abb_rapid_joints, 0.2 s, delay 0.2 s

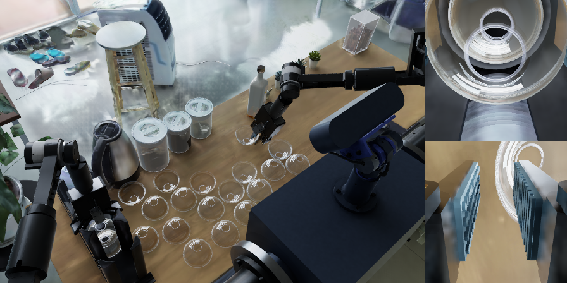R joints -16 39 -91 63 64 -39, 529 -337 65, 36 -4 -93, 93 -9 36, 19. L joints 3 55 -66 93 -88 -28, 504 319 132, 1 3 -100, 6 100 3, 74. Camera -120 393 1114, 53 -42 -74, -62 -79 0
T_ROB_R: MoveAbsJ [-15.9,38.8,-90.5,63.1,63.7,-38.8], vmax, fine, tool0;
T_ROB_R: g_MoveTo 19.3;
T_ROB_L: MoveAbsJ [2.8,54.7,-66.4,93.0,-88.2,-27.8], vmax, fine, tool0;
T_ROB_L: g_MoveTo 73.7;

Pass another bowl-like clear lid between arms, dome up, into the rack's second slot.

T_ROB_R: MoveAbsJ [-16.7,39.4,-89.4,62.6,63.0,-38.9], vmax, fine, tool0;
T_ROB_R: g_MoveTo 20.0;
T_ROB_L: MoveAbsJ [5.1,54.4,-66.5,94.1,-85.9,-28.0], vmax, fine, tool0;
T_ROB_L: g_MoveTo 73.1;
